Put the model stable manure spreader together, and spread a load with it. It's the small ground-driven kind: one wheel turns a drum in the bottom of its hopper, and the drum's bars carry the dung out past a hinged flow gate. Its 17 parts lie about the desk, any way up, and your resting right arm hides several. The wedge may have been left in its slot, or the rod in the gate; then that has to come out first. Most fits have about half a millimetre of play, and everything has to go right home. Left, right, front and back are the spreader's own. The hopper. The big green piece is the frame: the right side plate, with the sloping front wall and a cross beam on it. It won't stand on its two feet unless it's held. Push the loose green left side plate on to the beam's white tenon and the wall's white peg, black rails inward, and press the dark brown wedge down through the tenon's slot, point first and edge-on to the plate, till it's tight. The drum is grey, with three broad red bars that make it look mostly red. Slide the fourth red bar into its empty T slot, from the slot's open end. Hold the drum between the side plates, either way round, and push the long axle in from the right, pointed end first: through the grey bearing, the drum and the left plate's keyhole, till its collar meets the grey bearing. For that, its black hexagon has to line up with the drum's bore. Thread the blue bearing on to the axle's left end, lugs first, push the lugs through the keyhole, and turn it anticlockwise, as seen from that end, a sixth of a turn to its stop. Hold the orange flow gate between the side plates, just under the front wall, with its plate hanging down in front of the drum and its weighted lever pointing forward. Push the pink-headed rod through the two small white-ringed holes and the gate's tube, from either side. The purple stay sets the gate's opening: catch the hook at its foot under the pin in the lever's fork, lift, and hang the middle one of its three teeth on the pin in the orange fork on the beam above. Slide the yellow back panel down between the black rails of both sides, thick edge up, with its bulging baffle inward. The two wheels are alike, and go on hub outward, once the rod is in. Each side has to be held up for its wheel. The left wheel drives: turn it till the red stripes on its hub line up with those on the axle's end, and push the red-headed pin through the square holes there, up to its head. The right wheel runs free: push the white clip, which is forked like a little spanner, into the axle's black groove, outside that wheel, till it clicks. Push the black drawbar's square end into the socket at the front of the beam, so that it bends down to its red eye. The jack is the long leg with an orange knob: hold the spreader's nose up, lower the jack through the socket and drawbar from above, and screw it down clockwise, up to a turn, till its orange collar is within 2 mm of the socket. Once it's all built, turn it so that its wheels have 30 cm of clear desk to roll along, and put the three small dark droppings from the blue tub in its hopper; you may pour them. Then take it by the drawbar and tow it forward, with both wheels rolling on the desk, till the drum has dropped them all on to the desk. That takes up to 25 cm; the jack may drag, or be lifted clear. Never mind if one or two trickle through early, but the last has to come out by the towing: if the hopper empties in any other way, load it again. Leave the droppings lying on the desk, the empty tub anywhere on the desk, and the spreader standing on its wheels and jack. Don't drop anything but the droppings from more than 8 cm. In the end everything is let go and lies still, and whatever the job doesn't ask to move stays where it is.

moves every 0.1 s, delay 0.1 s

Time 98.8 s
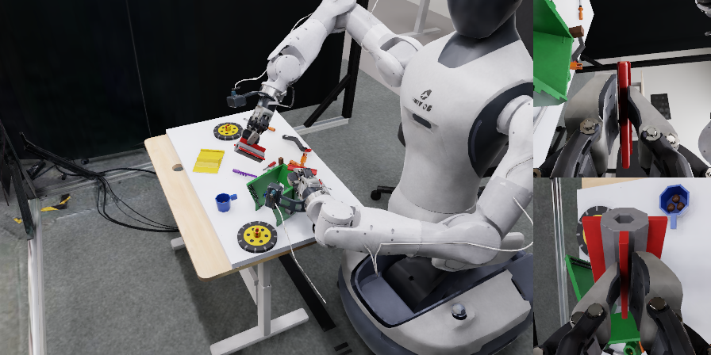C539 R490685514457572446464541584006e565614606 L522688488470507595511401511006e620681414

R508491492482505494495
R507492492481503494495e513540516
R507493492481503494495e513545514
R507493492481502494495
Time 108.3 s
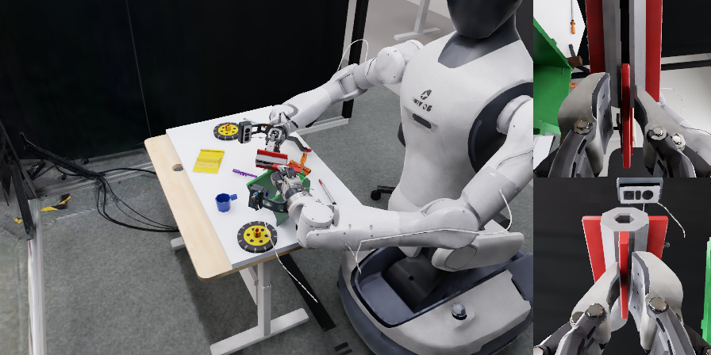C539 R505687502479489403489599491006e582677605 L511687490469501595509400504015e609676421

R498500501 L502499502
R498500501 L518500500500504500500
R498500501 L533500499499508500500
L525502499499506500500
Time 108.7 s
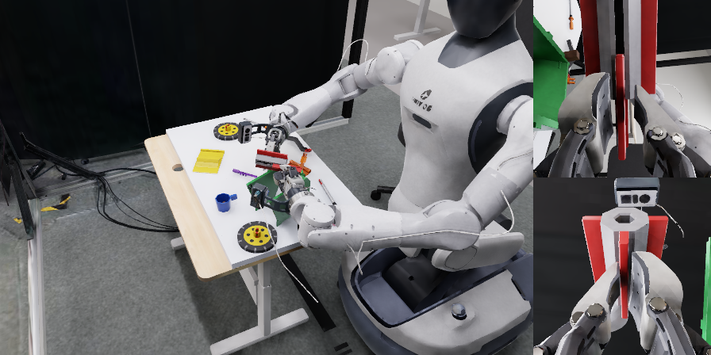C539 R505687502479489403489599491006e582677605 L515687489472502596509400504015e611677420

L524501500499505500500
L529500500499507500500
L526501499499506500500
L521501500500505500500
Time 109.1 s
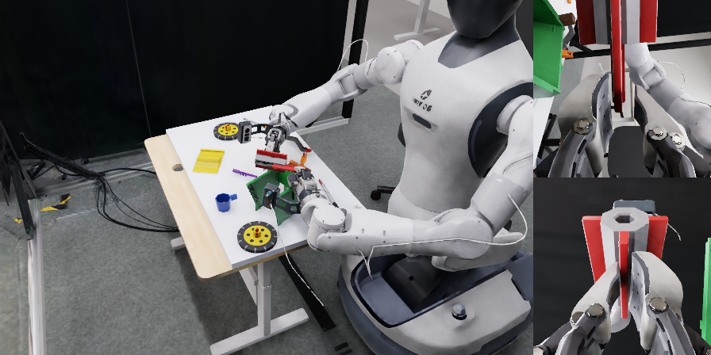C539 R504687502478489403489599491006e582677605 L524687488479503598509401505015e616679415

L521501501500505500500
L519501501499505500500
L516500501499504500500
L513500501500503500500
